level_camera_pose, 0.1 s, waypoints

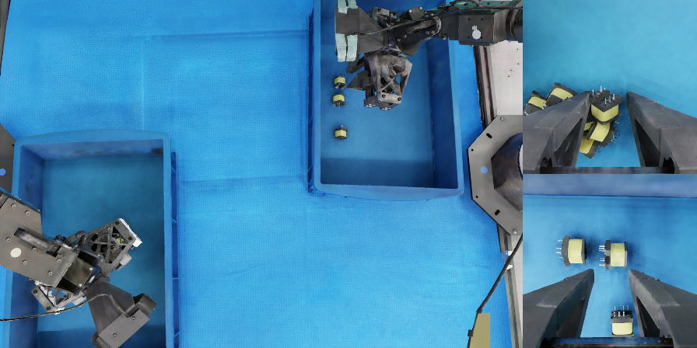R 183 752 328, -39 92 0, 0 0 100, 24. L -216 775 14, 0 100 0, -74 0 -67, 25. Camera 802, 4 98 21, 100 -4 0
R546688332461592500500500600024 L446694253500600500426500433025

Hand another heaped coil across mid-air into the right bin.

R545687333459591501501500600024 L446693254500600500426500433025
